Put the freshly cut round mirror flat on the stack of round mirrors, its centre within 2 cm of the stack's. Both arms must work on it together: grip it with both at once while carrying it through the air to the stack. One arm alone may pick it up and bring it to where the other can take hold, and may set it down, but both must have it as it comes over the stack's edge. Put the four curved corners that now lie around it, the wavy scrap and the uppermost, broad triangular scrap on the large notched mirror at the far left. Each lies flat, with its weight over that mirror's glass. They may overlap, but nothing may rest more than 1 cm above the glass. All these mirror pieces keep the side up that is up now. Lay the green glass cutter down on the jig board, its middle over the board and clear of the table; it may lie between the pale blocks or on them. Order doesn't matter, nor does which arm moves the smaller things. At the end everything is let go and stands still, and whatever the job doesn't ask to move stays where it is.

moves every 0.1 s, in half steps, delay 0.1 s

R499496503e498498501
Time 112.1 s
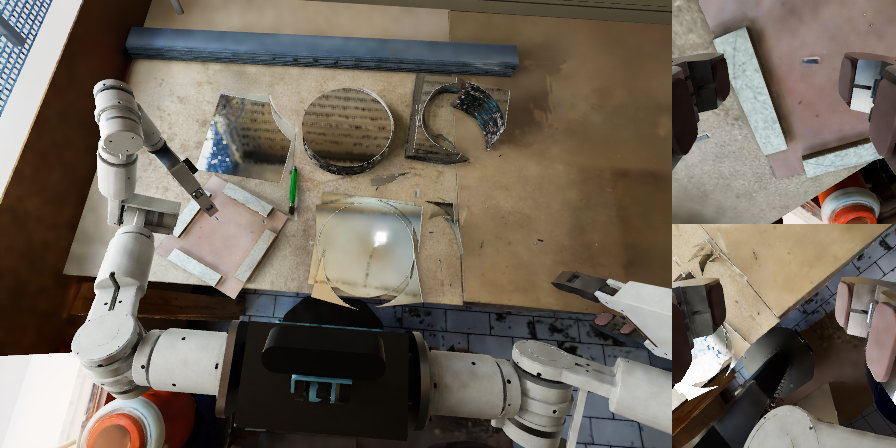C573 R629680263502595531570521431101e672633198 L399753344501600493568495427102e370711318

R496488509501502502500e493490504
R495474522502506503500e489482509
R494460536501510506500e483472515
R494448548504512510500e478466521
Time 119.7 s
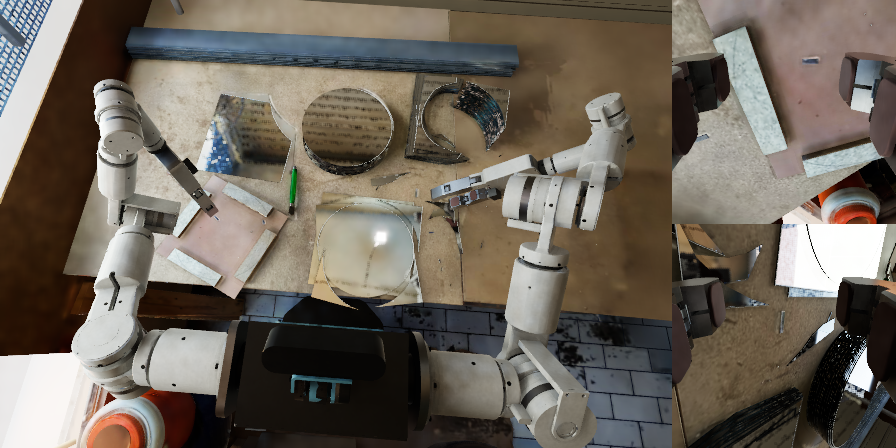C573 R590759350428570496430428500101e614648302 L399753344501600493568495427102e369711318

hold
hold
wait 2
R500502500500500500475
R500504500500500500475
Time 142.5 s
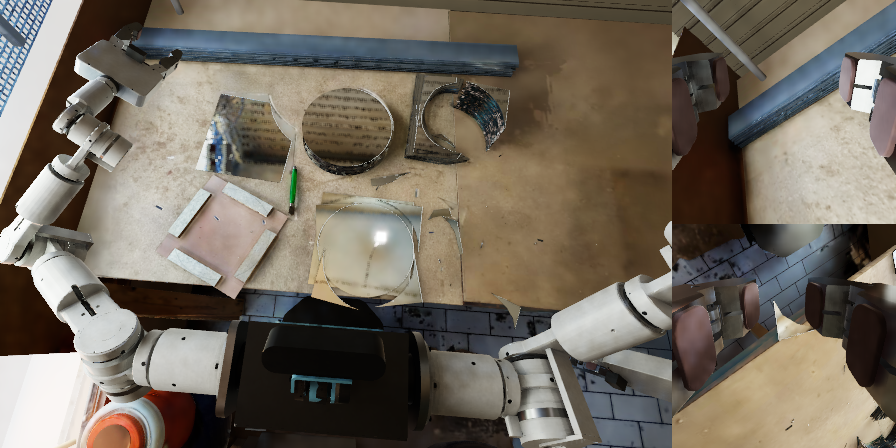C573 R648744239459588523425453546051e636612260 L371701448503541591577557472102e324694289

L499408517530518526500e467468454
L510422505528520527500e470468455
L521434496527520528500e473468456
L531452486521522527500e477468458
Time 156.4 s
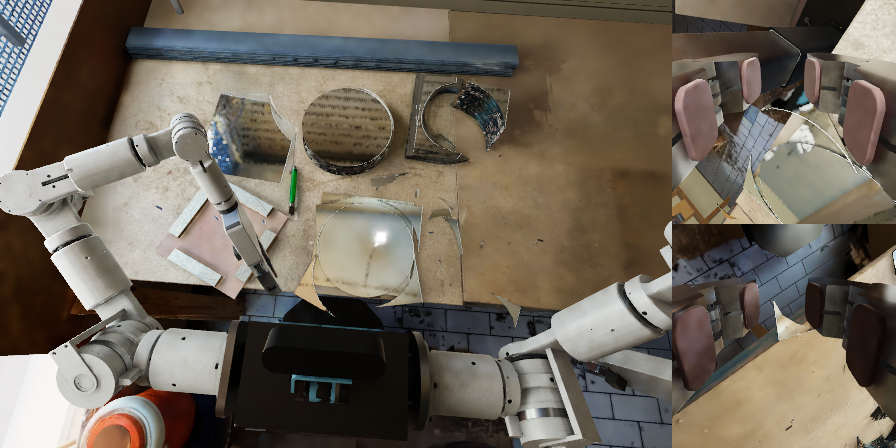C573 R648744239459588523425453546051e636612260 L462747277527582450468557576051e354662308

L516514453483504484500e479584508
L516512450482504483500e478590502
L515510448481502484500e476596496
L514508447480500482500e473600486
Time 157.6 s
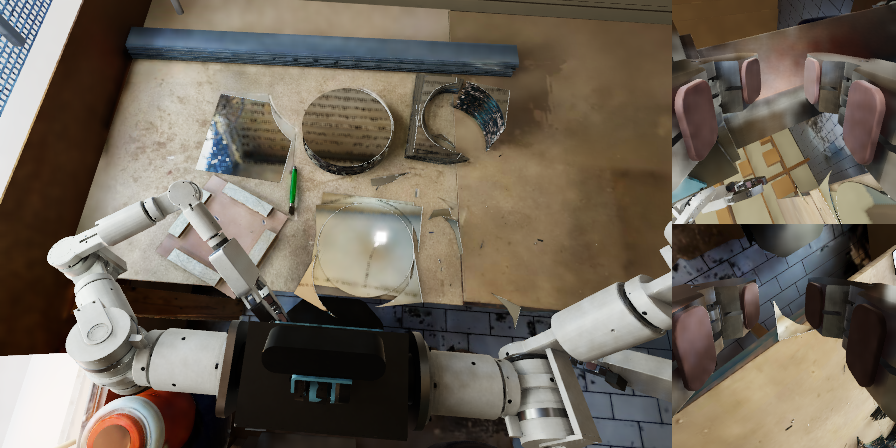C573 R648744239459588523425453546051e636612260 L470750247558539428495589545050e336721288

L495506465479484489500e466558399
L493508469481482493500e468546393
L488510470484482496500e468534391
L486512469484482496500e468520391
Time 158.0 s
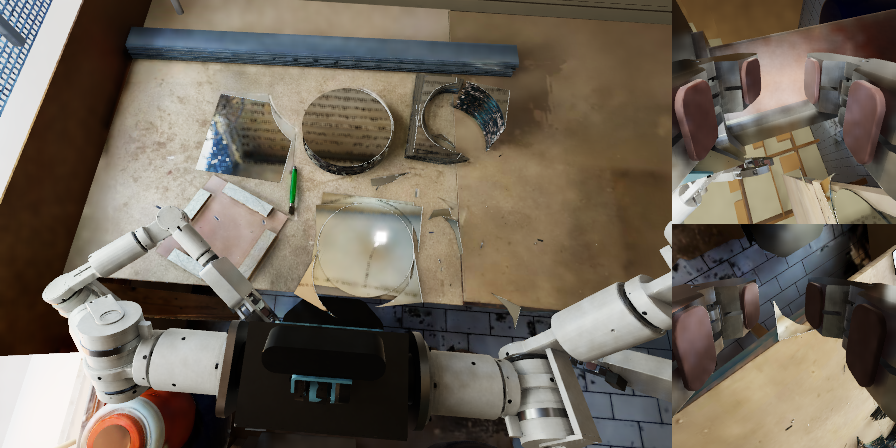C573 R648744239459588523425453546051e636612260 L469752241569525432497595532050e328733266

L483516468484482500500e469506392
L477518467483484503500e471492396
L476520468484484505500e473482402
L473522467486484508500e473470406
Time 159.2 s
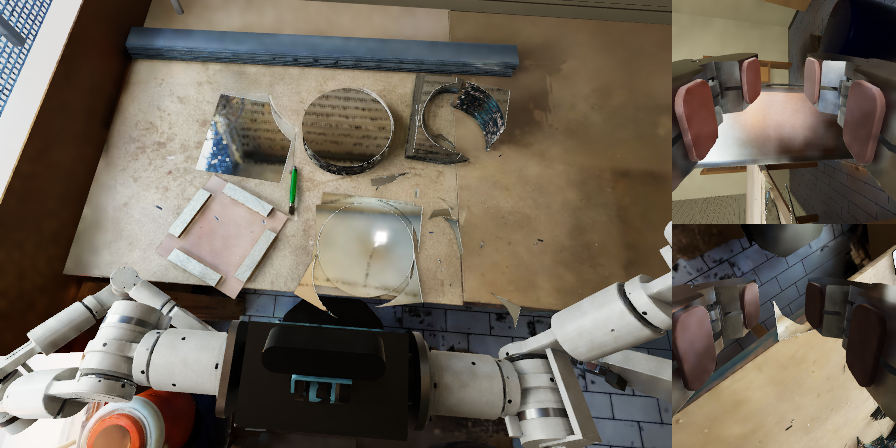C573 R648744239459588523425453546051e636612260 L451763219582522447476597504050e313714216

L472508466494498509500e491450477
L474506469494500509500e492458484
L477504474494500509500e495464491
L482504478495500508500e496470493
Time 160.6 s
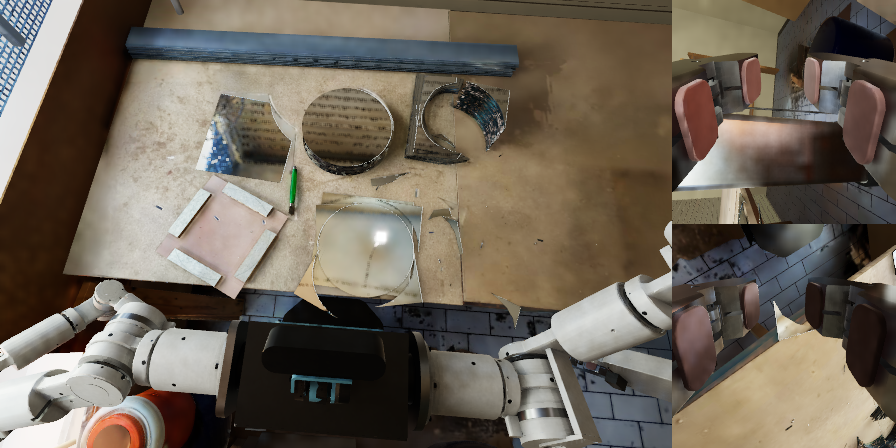C573 R648744239459588523425453546051e636612260 L443766210580526446467594498050e312702210

L590522593509466480500e534576449
L614526629513454476500e555602429
L623522652514448473500e577618423
L621520663513446471500e596622427
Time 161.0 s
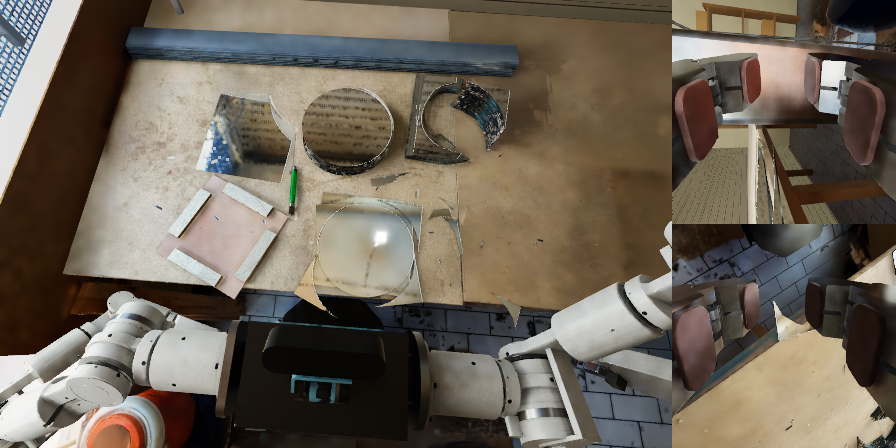C573 R648744239459588523425453546051e636612260 L462771232595517473482598499050e320717199

L609516659509448473500e607612437
L592510638506454480500e604592448
L569504605502466485500e587568466
L542500561501482490500e555542483
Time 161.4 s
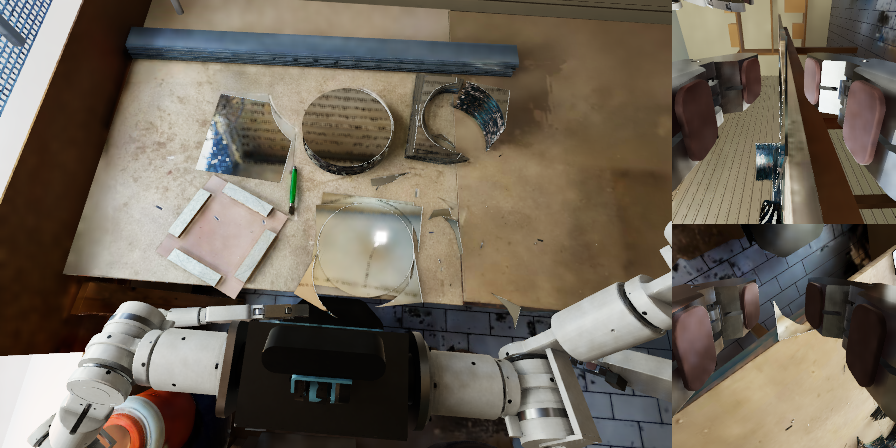C573 R648744239459588523425453546051e636612260 L484775264600502509498600503050e340738187

L516498523501494497500e522516494
L505498504
L500500500
hold
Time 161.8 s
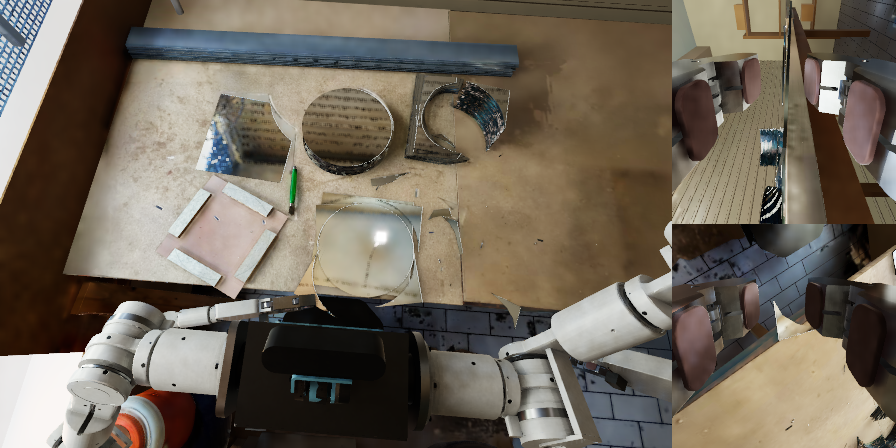C573 R648744239459588523425453546051e636612260 L488775269599499514501600503050e346743185

hold
L500500500500500500485
L500500500500500500485
L500500500500500500490
L500500500500500500489
hold
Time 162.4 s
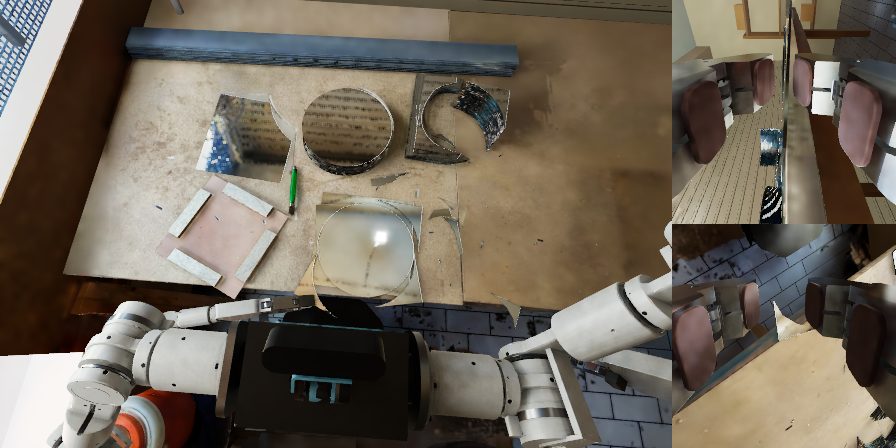C573 R648744239459588523425453546051e636612260 L488775269599499514501600503025e346743185

L500498500
L500498500500500500493
L500498500500500500493e509502492
L500498500500500500505e509502492
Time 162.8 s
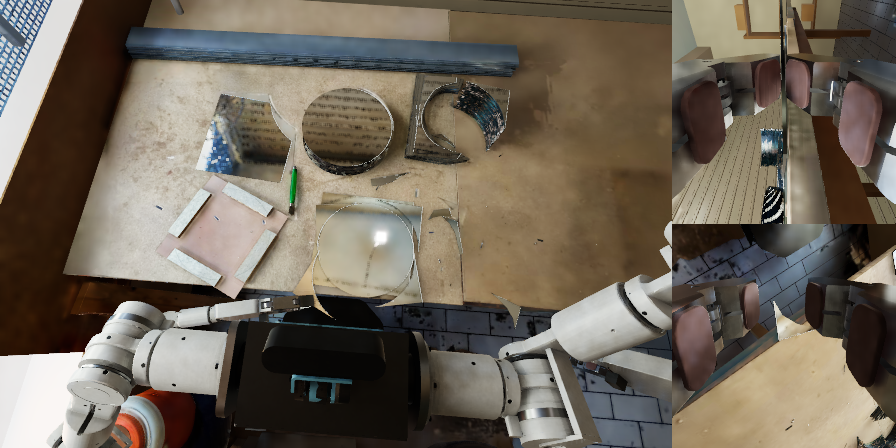C573 R648744239459588523425453546051e636612260 L488775269599499514501600503016e346743185

hold
hold
hold
L500492500
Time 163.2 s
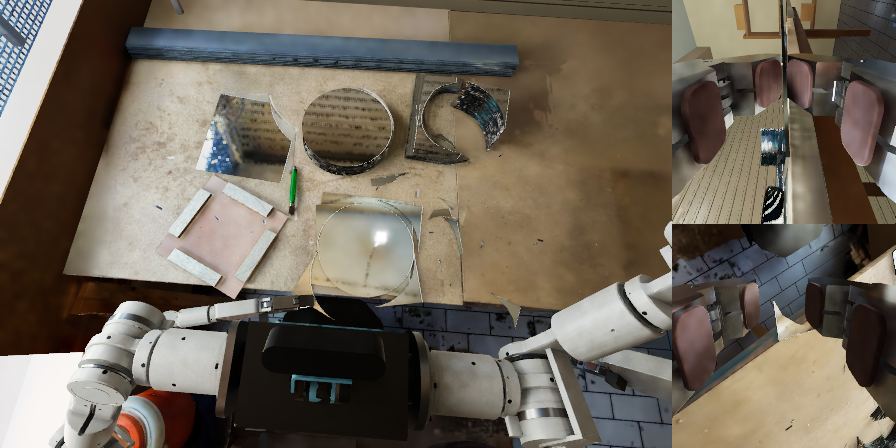C573 R648744239459588523425453546051e636612260 L488775270599499514501600503016e347743184

L500484500
L500472500
L500464500
L499464498
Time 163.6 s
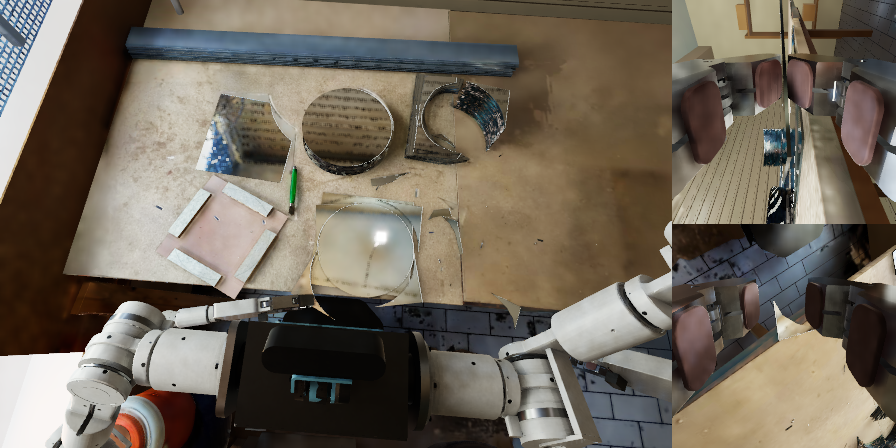C573 R648744239459588523425453546051e636612260 L488770269599498514501600503016e346742184

L499464498e498488489
L500480500e504494491
L501496502
L500500500
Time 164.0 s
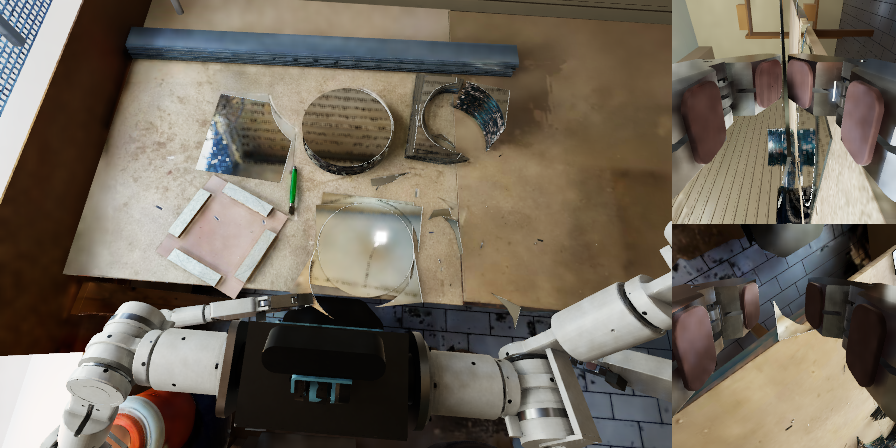C573 R648744239459588523425453546051e636612260 L488765269599499514501600503016e345739182

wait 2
L492470491490498492500e495484489
L473402475469500477500e479450473
L459358467454502467500e465426470
L465388477464502475500e472436477
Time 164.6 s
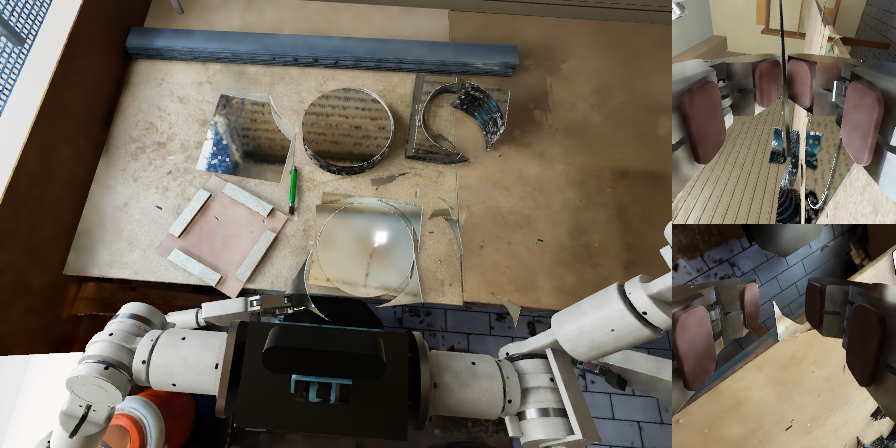C573 R648744239459588523425453546051e636612260 L484750266598489516513598487016e343735180

L485456488485500491500e488470488
L496494498
hold
hold
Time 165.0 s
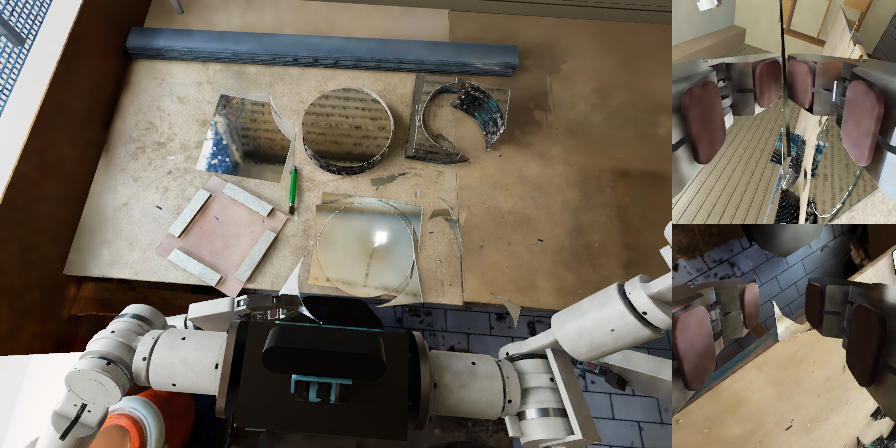C573 R648744239459588523425453546051e636612260 L480740264597483517521595476016e339728177

hold
L488506538508494505500e491508515
L455516640527478517500e475524548
L410502752544460527500e458538584
L369456815557450531500e448536607
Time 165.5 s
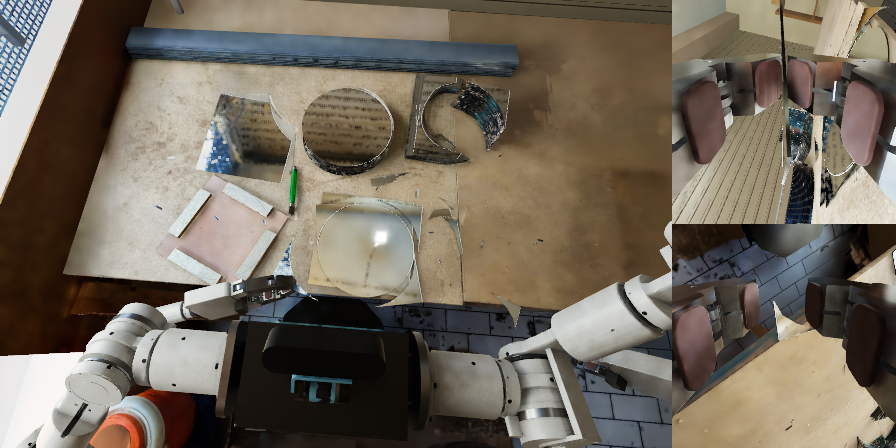C573 R648744239459588523425453546051e636612260 L473743286595489528514599491016e336730183

L419458681534472517500e470518565
L413426664533470515500e473508559
L376390714540458520500e465504573
L404398650529472513500e473502559
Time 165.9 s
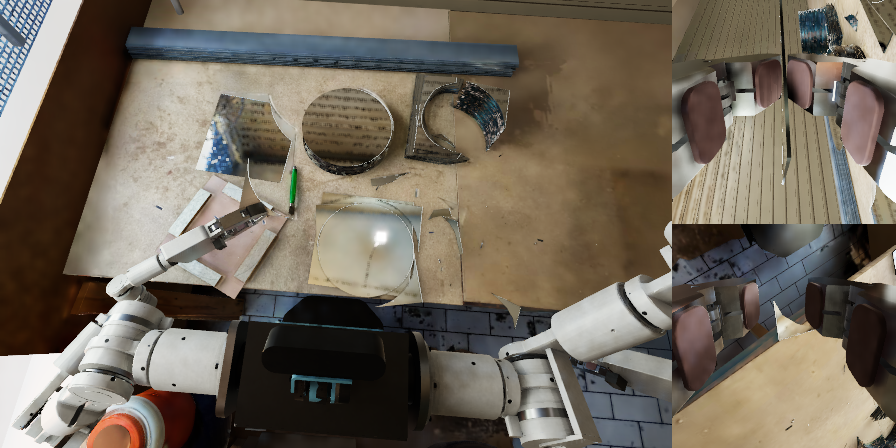C573 R648744239459588523425453546051e636612260 L449730336585492553495597522016e329734199

L466456551512490504500e490500522
L495492508
hold
hold
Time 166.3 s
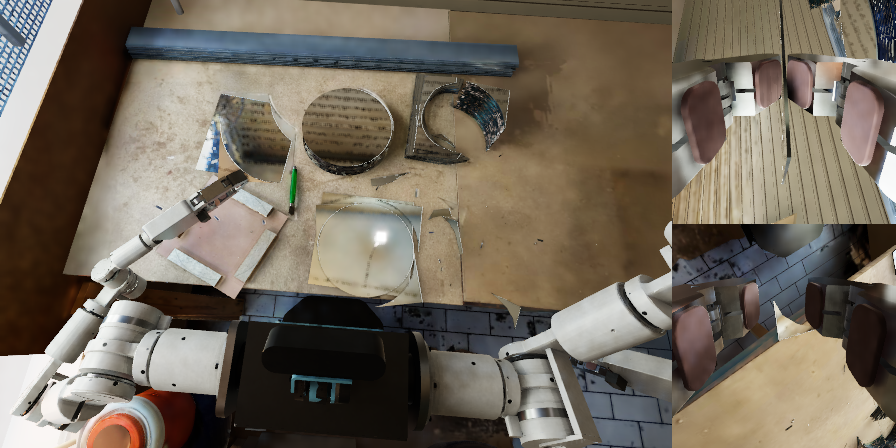C573 R648744239459588523425453546051e636612260 L440721349580490559489594531016e326735206

hold
L497498507e500502504
L492496529498496497500e500510516
L485494560496490493500e503518528
L479494585494486490500e504526545
L478496605490482487500e508530559
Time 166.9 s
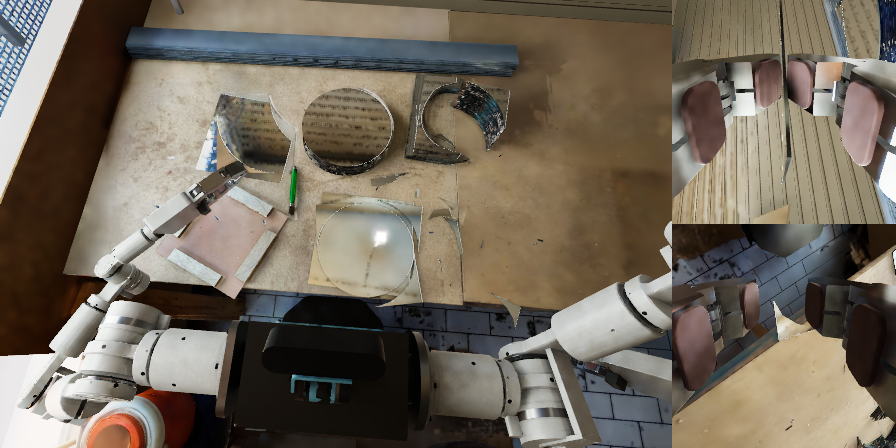C573 R648744239459588523425453546051e636612260 L438720358577489563491596528016e326737211

L476502622485480488500e510532574
L478510633483480487500e509532588
L481520641481480488500e512526600
L488534641478480490500e513518609
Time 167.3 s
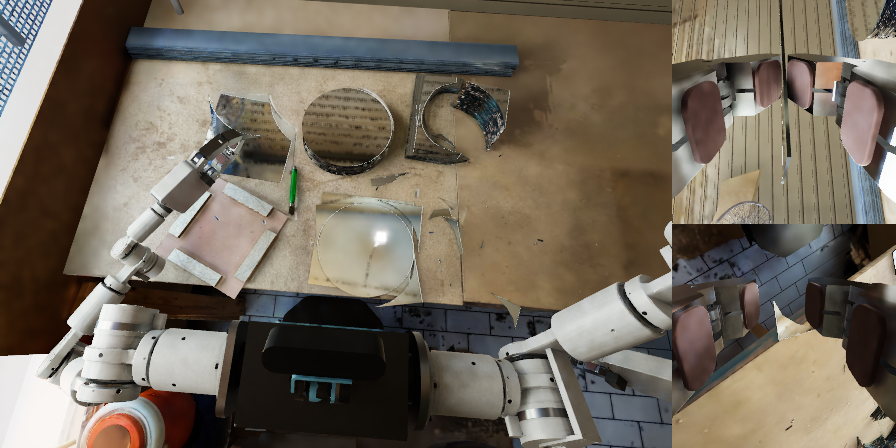C573 R648744239459588523425453546051e636612260 L432723386565491576497599514016e328743227

L491544639474482495500e514506615
L496552631471484499500e513490621
L497556621472482503500e516482619
L494562609472482508500e517470616
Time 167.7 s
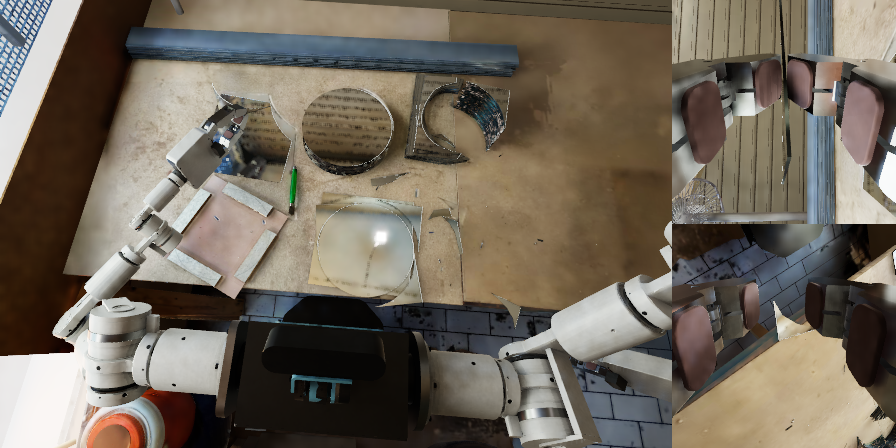C573 R648744239459588523425453546051e636612260 L429737415552508585499600492016e331744252

L487560594471484511500e516458610
L476556580471484513500e516450603
L467546565474484516500e514444592
L460536550477484516500e514442580
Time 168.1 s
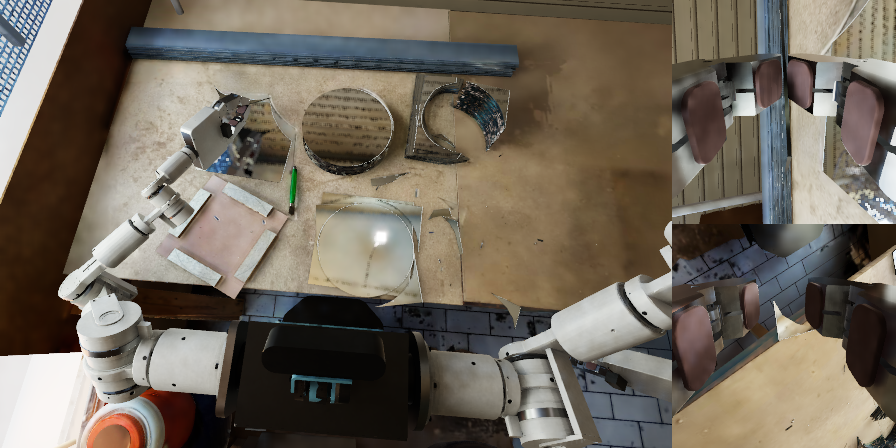C573 R648744239459588523425453546051e636612260 L425753434539532586493594468016e335736275

L453528538478484518500e514442569
L453518526482486516500e511446557
L458508519487490513500e508454540
L467504511492492510500e505466527
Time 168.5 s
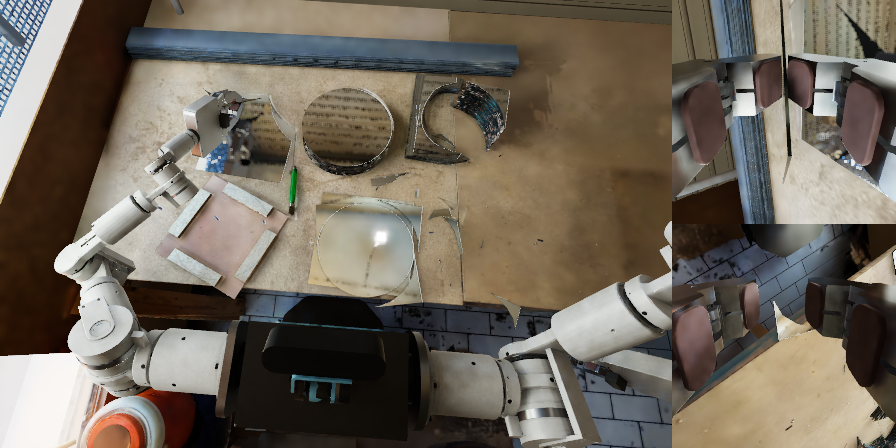C573 R648744239459588523425453546051e636612260 L415760441525550583486586452016e337724288

L478500506496494505500e502480515
L492498502e501492506
hold
hold
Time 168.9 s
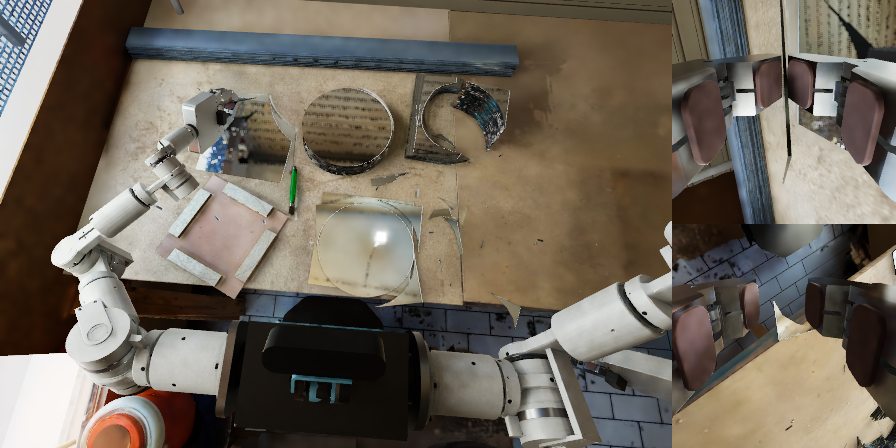C573 R648744239459588523425453546051e636612260 L412761442520554582485584449016e338721291

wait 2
L503512501e501504497
L500538500e502516492
L499542498e502518492
L499526498e501510495
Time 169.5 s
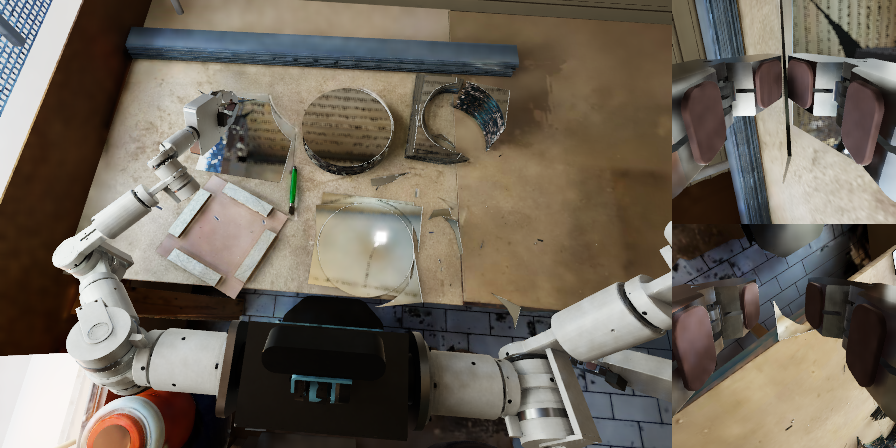C573 R648744239459588523425453546051e636612260 L411765442520553582485585449016e338722291

L500506500
hold
hold
hold
L500498500500500500516
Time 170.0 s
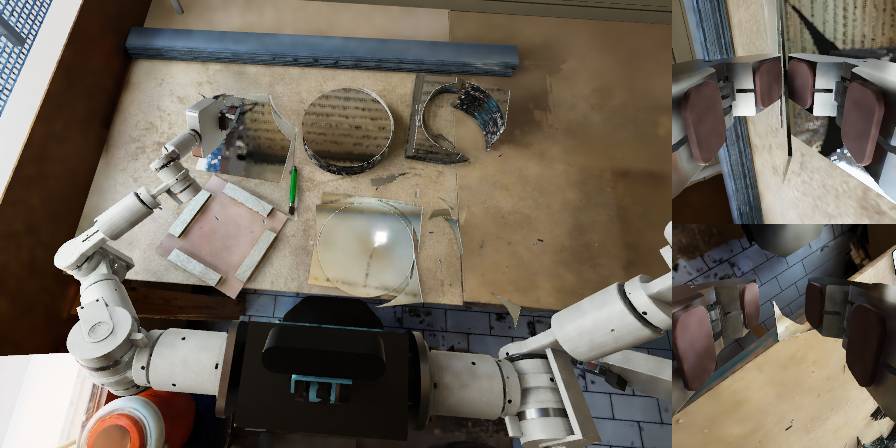C573 R648744239459588523425453546051e636612260 L411768442520554582485584448016e338723290

L500494500500500500516
L500488500500500500524
L500482500500500500523
L498488489494500501505
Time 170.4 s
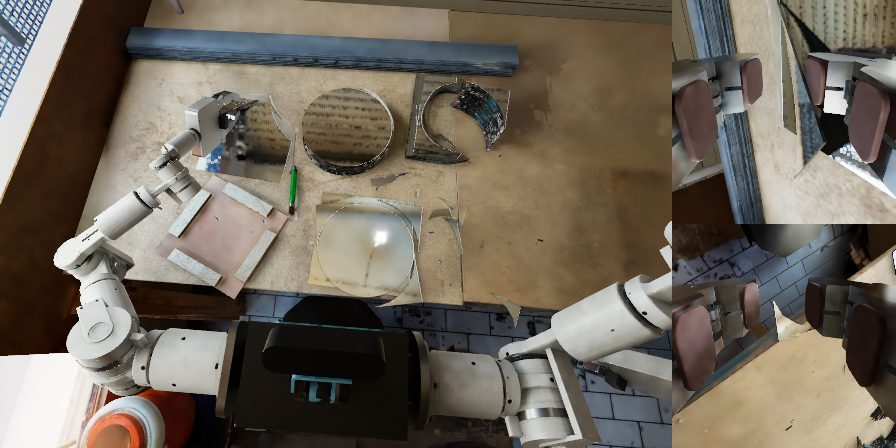C573 R648744239459588523425453546051e636612260 L411766442520554582485584448049e338722291

L494496478489500502500
L494494475489502502500
L493496474488500503500
L494494478490500504500
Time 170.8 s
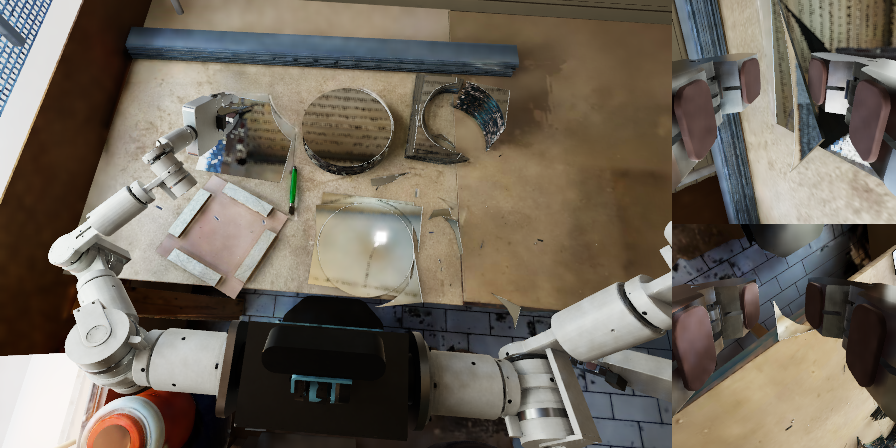C573 R648744239459588523425453546051e636612260 L410765437519561577484579442051e337718292

L496494479490502504500
L494498475488500503500
L494496475488500503500
L496496474488500503500
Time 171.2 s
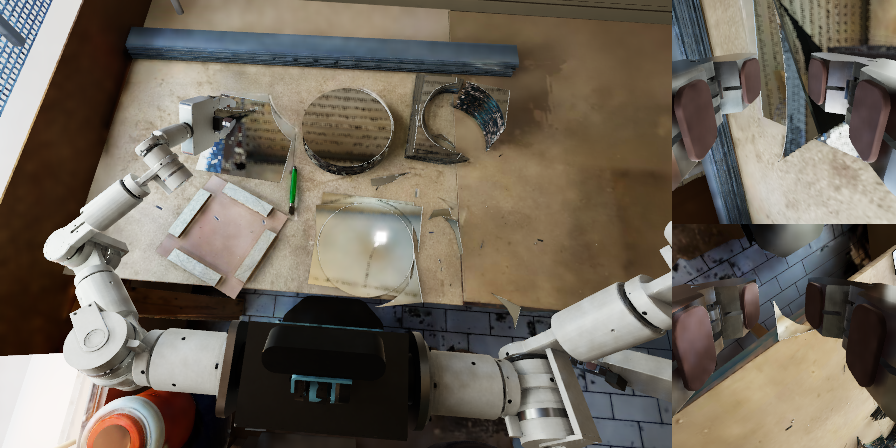C573 R648744239459588523425453546051e636612260 L409765432518568571481573435051e337713295

L496494479489500502500
L496496479490500504500
L494496475490500504500
L494496475488500503500
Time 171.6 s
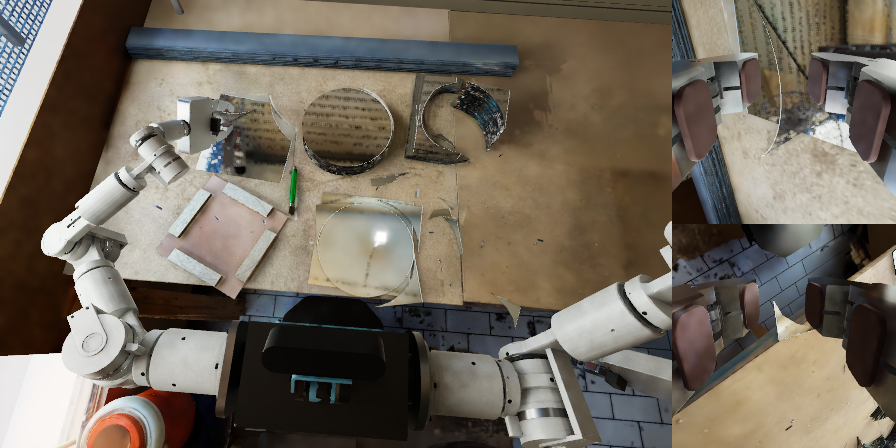C573 R648744239459588523425453546051e636612260 L408765426516574565480567429051e339709298

L494498475488500503500
L496496479489500502500
L494496478489500502500
L495496477489500502500
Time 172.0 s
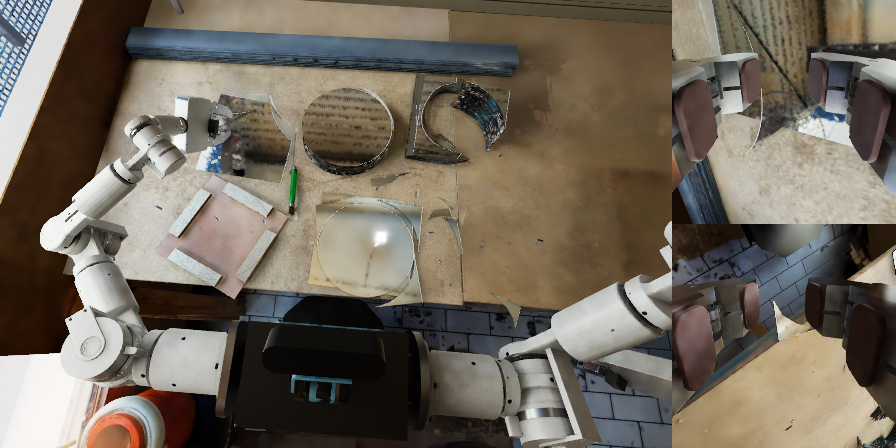C573 R648744239459588523425453546051e636612260 L406765421515580558478559423051e340705300

L494498475488500503500
L494498475488502503500
L496496479490500504500
L497454483
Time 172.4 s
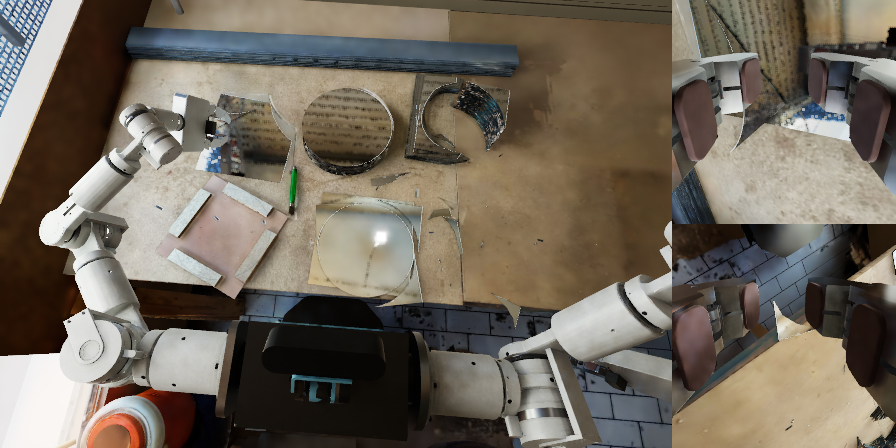C573 R648744239459588523425453546051e636612260 L405765415513586550477552418051e342701303

L499412487
L499396491
L499398491
L500440496
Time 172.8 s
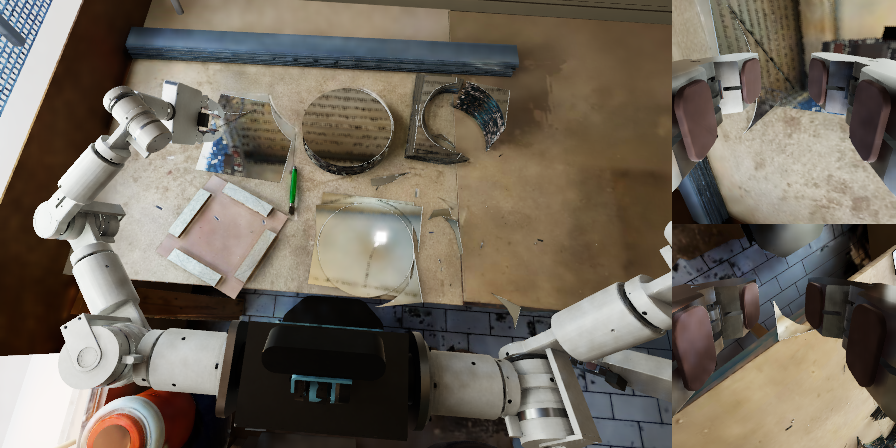C573 R648744239459588523425453546051e636612260 L404749411512587548477550416051e344693306

L501482502
hold
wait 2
L502506499501500495500e490510492
L505520501505498485500e466532471
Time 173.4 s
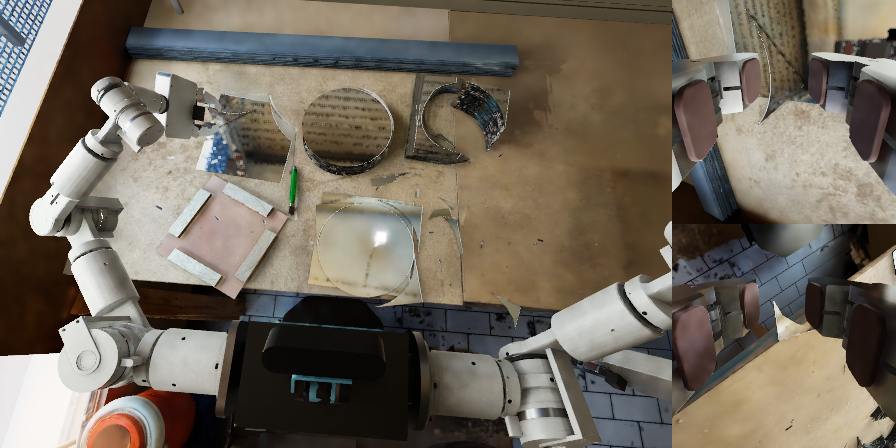C573 R648744239459588523425453546051e636612260 L404743412513586549477551417051e343691305

L504532500510492475500e441552445
L501534490513490468500e423566416
L495524477516490465500e417564396
L492510465517490466500e421550382
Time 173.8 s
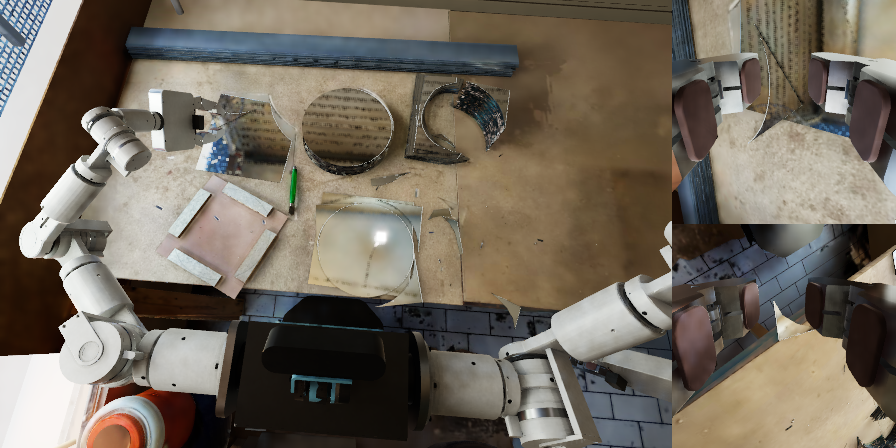C573 R648744239459588523425453546051e636612260 L407748411527577558493561421051e332701293

L493500458513492471500e434530388
L496492458508494479500e452514410
L496494470505496490500e473506444
L497500488e490502476
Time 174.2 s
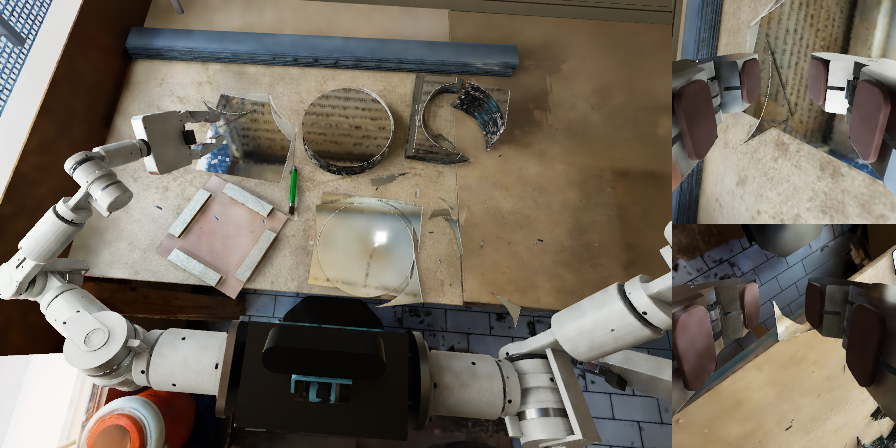C573 R648744239459588523425453546051e636612260 L406747403537565566510568428051e319707272

hold
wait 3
L501498502e499502498
L504500507503500498500e500506496
L506502513508502498500e498510489
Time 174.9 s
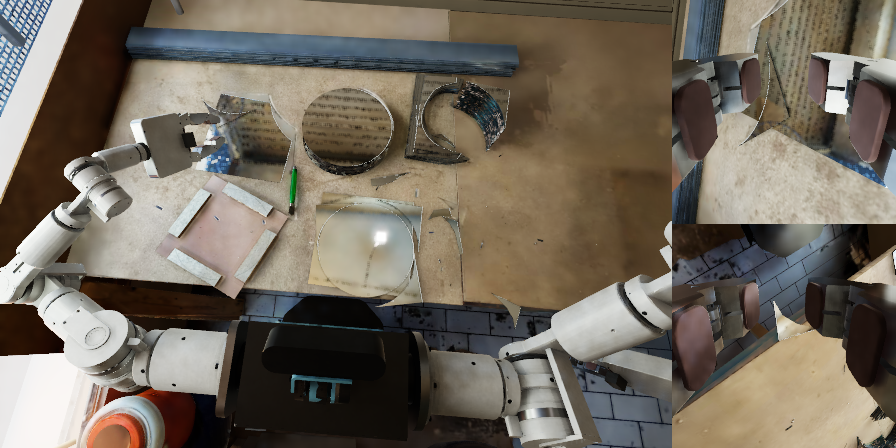C573 R648744239459588523425453546051e636612260 L407747403538563567511569429051e318708270

L508504516508502498500e500514488
L511504522510502496500e500518488
L515504524514504496500e498524482
L515506521517504497500e499526475
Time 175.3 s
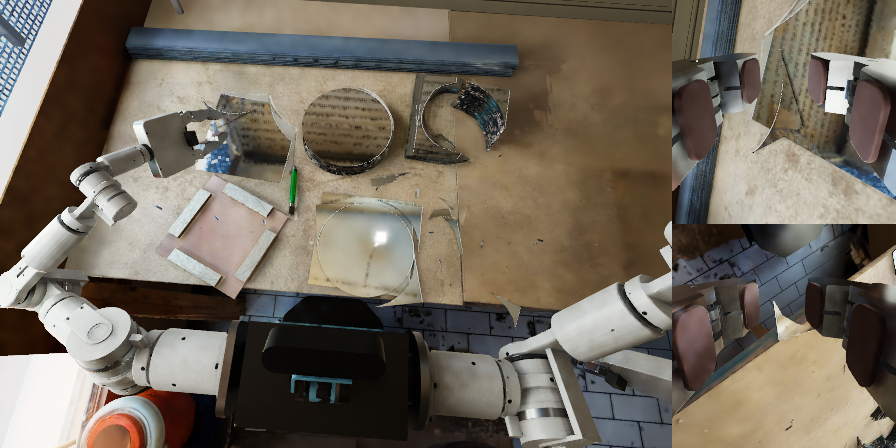C573 R648744239459588523425453546051e636612260 L408746407541557572512574434051e318711267

L518508517517506497500e499528472
L522506513520508497500e499530468
L524504504521508496500e498530462
L528508492522510498500e497528457
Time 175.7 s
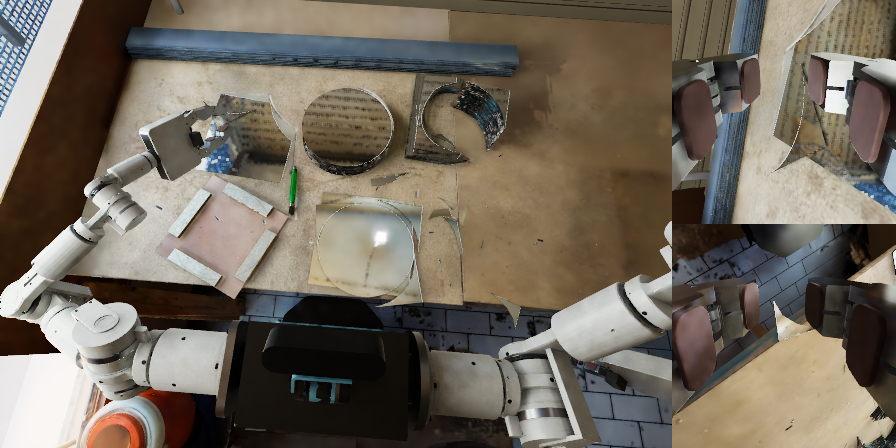C573 R648744239459588523425453546051e636612260 L413745412546544577511584446051e317717261

L533506482525512499500e497528453
L538506467524514497500e498526450
L545508451522516498500e498522447
L552508435523520500500e497516445
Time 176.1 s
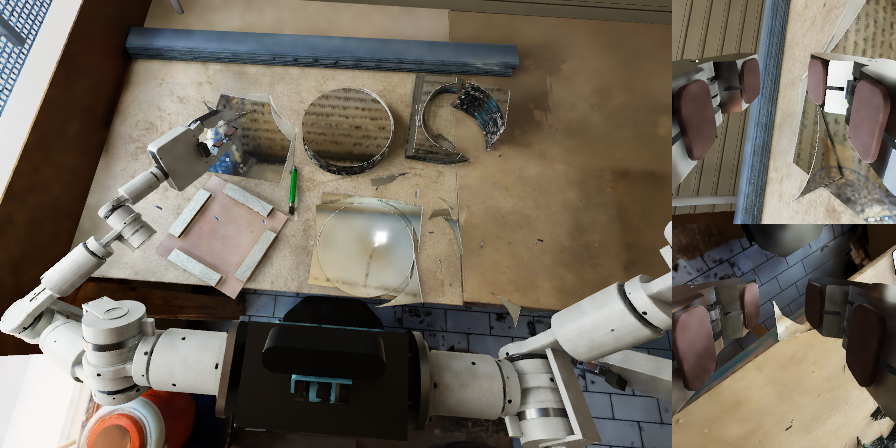C573 R648744239459588523425453546051e636612260 L421744407554527579508593463051e317722250

L558510415523522500500e497512441
L562510399522524498500e497508438
L567514379521526499500e496500439
L567510365519528500500e496496437
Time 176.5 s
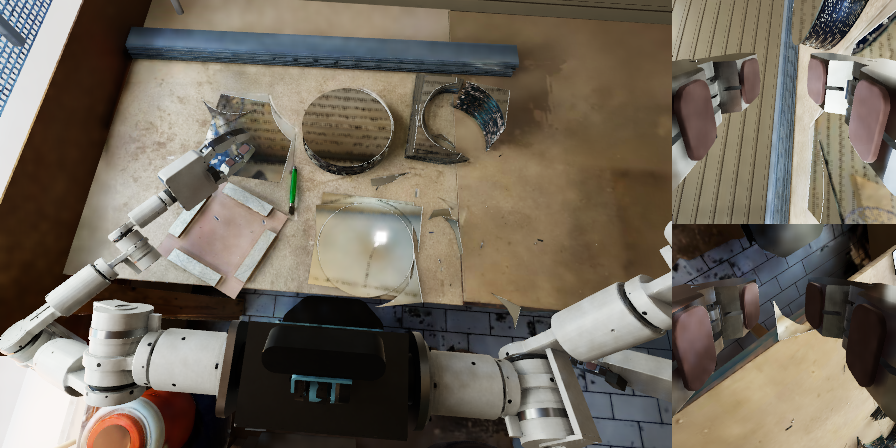C573 R648744239459588523425453546051e636612260 L434744387569511572504598481051e316725238

L569510348518530498500e497492438
L566512335517532497500e497486438
L564508325513532494500e498482443
L559506316511532495500e497478445
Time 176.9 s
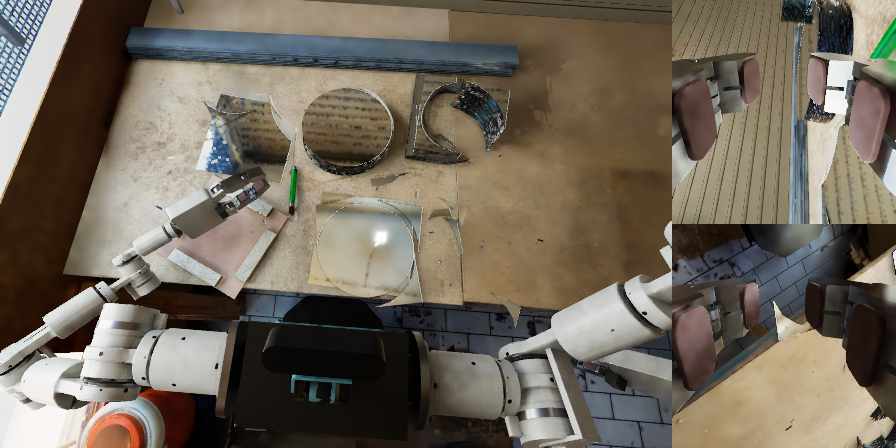C573 R648744239459588523425453546051e636612260 L450743353584500554503600496051e315722225

L550504313509534495500e496474448
L541500313506532494500e498472454
L532496319505530492500e499470456
L525492326502530492500e499472463
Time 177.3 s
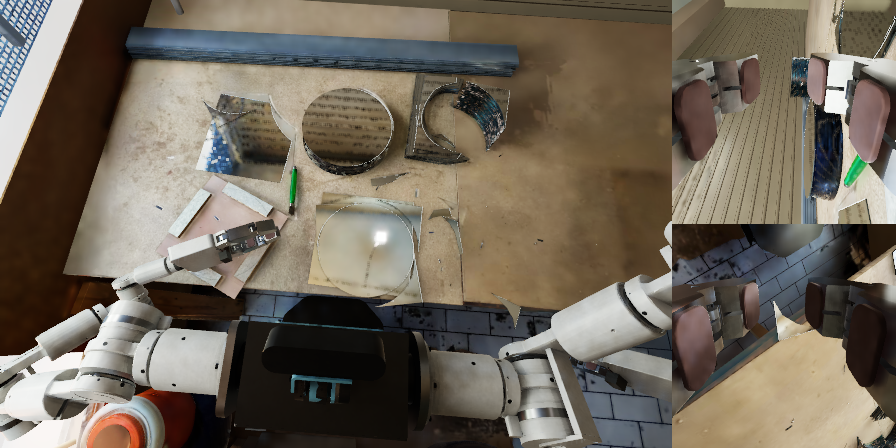C573 R648744239459588523425453546051e636612260 L461742312595492531508600502051e315717214

L515486336502528492500e499472468
L508484352500524493500e498472471
L503482371499522494500e500474477
L498482393499518494500e500480484
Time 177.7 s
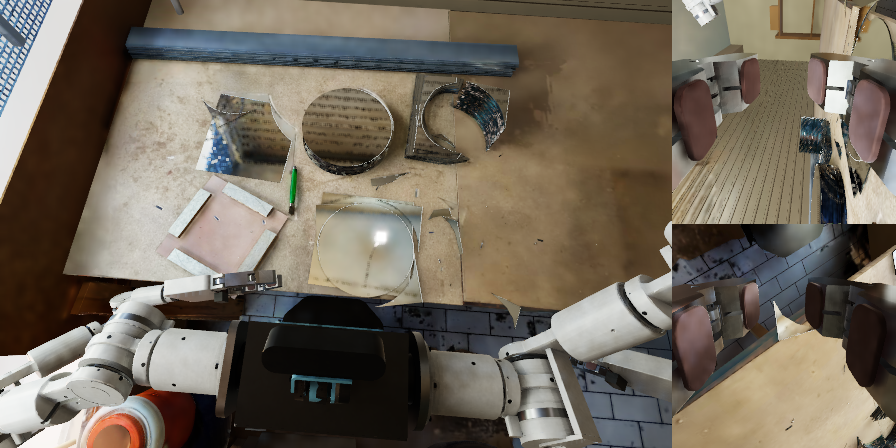C573 R648744239459588523425453546051e636612260 L464738277598485510515599501051e315711207

L496484416499514494500e499484487
L496490439500510496500e500490493
L499494468499506498500e500494496
L500498488e500498500
